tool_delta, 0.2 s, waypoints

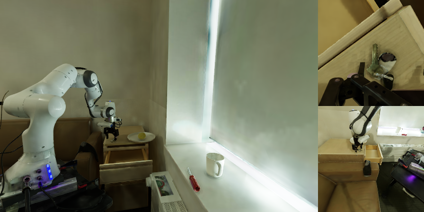R -420 507 1354, 0 100 0, -92 0 40, 87. Camera 520, 0 14 99, 100 -2 0

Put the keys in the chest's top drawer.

R488482498500501500499
